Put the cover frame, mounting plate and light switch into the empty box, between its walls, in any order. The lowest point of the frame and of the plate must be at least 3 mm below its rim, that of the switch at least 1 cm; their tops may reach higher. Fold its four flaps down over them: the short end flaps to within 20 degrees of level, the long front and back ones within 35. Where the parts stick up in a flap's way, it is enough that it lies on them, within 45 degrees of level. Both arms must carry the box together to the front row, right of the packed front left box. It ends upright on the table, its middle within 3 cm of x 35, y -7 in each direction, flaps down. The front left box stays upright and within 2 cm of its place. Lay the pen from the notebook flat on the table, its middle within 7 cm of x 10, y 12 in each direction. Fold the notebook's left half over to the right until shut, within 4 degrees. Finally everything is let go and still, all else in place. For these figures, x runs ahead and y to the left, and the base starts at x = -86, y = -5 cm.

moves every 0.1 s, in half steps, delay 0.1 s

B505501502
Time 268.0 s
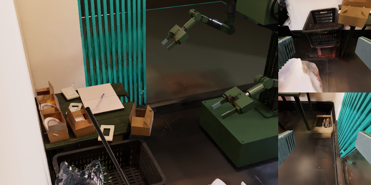C532 R545755814426562474466499594086e665745869 L596755618413537468466502594086e737747668 E500539

L497496508 B509503501
L497496508 B514504501
L498498506 B517505500
L499500504 B518505500
B518505501
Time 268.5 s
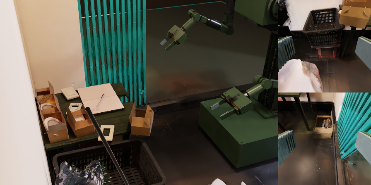C532 R543755813426562474466499594086e663745867 L594755617413537467466503594086e735747667 E500539

B518505500
B519506500
B519506500
B519506500
B518506500
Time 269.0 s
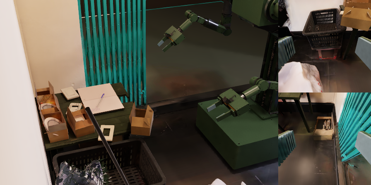C532 R537755809426562474466499594086e657745864 L589755613413537467466503594086e729747663 E500539

B518505500
B518505500
B518505500
B518505500
B518506500
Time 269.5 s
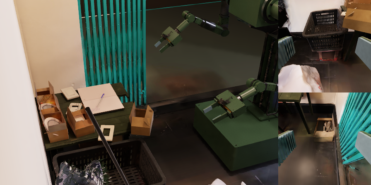C532 R532755805426562474466499594086e652745860 L584755609413537467466503594086e724747660 E500539

B518506500
B519506500
B519506500
B519505500
B518505500
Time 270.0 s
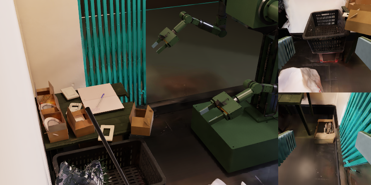C532 R527755802426562474466499594086e647745856 L579755606413537467466503594086e719747656 E500539

B518505500
B518506500
B518506500
B518506500
B518506500
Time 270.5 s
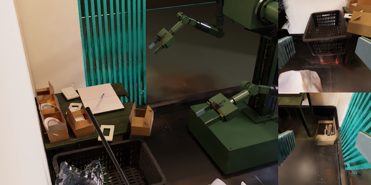C532 R522755798426562474466499594086e642745853 L574755602413537467466503594086e714747653 E500539

B518505500
B518505500
B519505500
B519505500
B519506500
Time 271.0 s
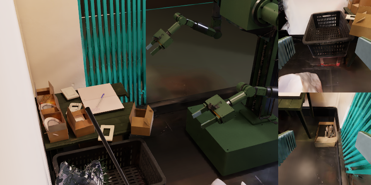C532 R517755795426562474466499594086e637745850 L569755599413537467466503594086e709747649 E500539

B518506500
B518506500
B518506500
B518505500
B518505500
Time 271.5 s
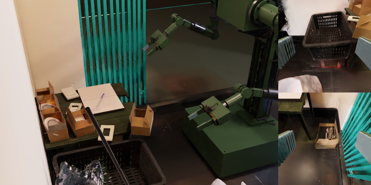C532 R512755791426562474466499594086e632745846 L564755595413537467466503594086e704747645 E500539

B518505500
B518506500
B518506500
B519506500
B519506500
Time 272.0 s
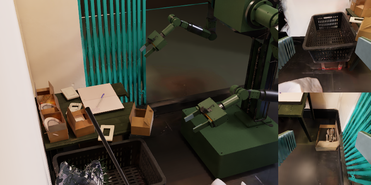C532 R507755787426562474466499594086e627745842 L559755592413537467466503594086e699747642 E500539

B519505500
B518505500
B518505500
B518505500
B518506500
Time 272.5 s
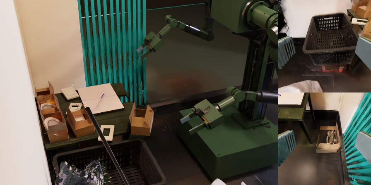C532 R502755784426562474466499594086e622745839 L553755588413537467466503594086e694747638 E500539

B518506500
B518506500
B518506500
B518505501
B518505500
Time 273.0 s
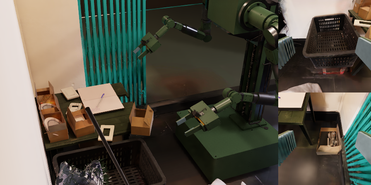C532 R497755780426562474466499594086e617745835 L549755584413537467466503594086e689747635 E500539

B519505500
B519506500
B519506500
B518506500
B518506500
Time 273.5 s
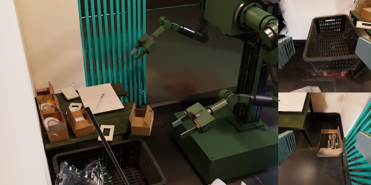C532 R492755777426562474466499594086e612745832 L543755581413537467466503594086e684747631 E500539

B518505500
B518505500
B518505500
B518505500
B518506500
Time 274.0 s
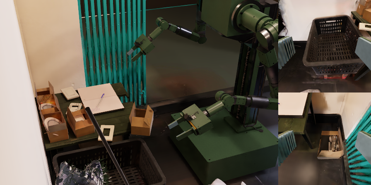C532 R487755773426562474466499594086e607745828 L538755577413537467466503594086e679747628 E500539

B518506500
B519506500
B519506500
B519505500
B518505500
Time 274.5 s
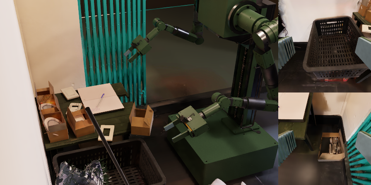C532 R482755770426562474466499594086e602745825 L533755574413537467466503594086e674747624 E500539

B518505500
B518506500
B518506500
B518506500
B518506500
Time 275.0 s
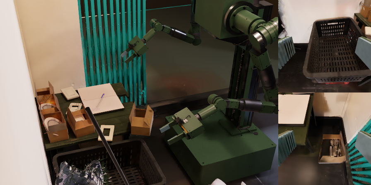C532 R477755766426562474466499594086e597745821 L528755570413537467466503594086e669747621 E500539

B518505500
B518505500
B519505500
B519505500
B519506500
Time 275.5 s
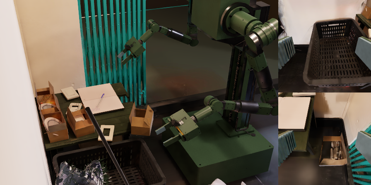C532 R472755763426562474466499594086e592745818 L523755567413537467466503594086e664747617 E500539

B518506500
B518506500
B518506500
B518505500
B518505500
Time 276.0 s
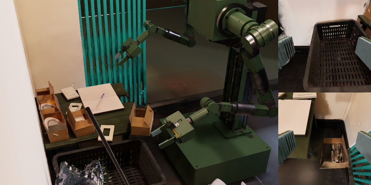C532 R467755759426562474466499594086e587745814 L518755563413537467466503594086e659747614 E500539

B518505500
B518506500
B518506500
B519506500
B519506500
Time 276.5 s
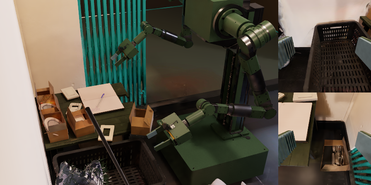C532 R462755756426562474466499594086e582745811 L513755560413537467466503594086e654747610 E500539

B519505500
B518505500
B518505500
B518506500
B518506500
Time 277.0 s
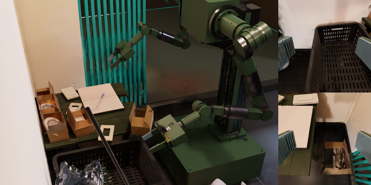C532 R457755752426562474466499594086e577745807 L508755556413537467466503594086e649747607 E500539

B518506500
B518506500
B518505500
B519505500
B519505500
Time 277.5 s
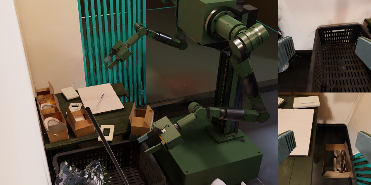C532 R452755749426562474466499594086e572745803 L503755553413537467466503594086e644747603 E500539

B519506500
B518506500
B518506500
B518505500
B518505500
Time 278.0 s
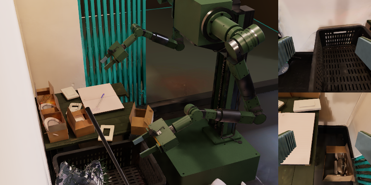C532 R447755745426562474466499594086e567745800 L498755549413537467466503594086e639747599 E500539

B518505500
B518506500
B518506500
B518506500
B519506500
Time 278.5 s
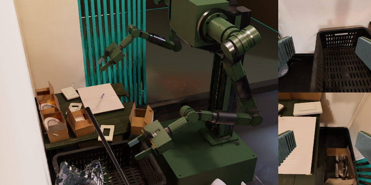C532 R442755741426562474466499594086e562745796 L493755546413537467466503594086e634747596 E500539

B519505500
B519505500
B518505500
B518506500
B518506500
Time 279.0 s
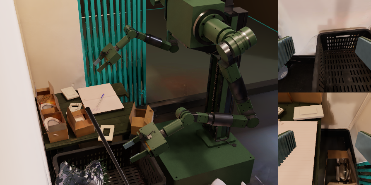C532 R437755738426562474466499594086e557745793 L488755542413537467466503594086e629747592 E500539

B518506500
B518505500
B518505500
B518505500
B518506500
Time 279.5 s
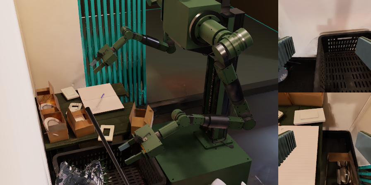C532 R432755734426562474466499594086e552745789 L483755538413537467466503594086e624747589 E500539

B514505500
B509503500
hold
hold
hold
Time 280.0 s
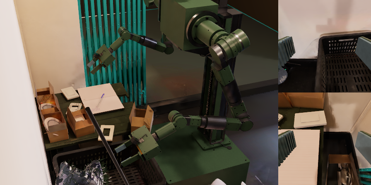C532 R429755732426562474466499594086e549745787 L480755536413537467466503594086e621747587 E500539

hold
L508498531501504492500
L516498561502508484500
L523500589503512475500
L529500613505516470500
L531496620505516470500
L532496622505516468500
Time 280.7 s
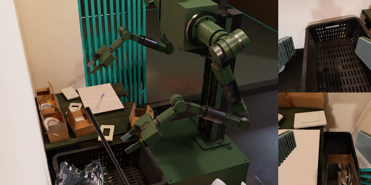C532 R429755732426562474466499594086e549745787 L486755558420555477477506597086e618748592 E500539

L533498620505516468500
L529494619503516469500
L530494622503516467500
L531494620505516468500e427500548
L530494624505516468500e428498540
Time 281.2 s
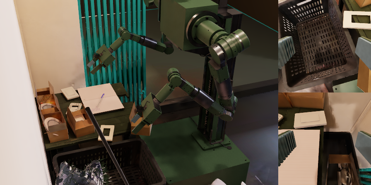C532 R428755732426562474466499594086e549745787 L495754592439579491494507600086e604748609 E500539

L530494622503518467500
L529492619505516470500
L530494617505516470500
L524496592503512475500e456480544
L516494567502508482500e468486529
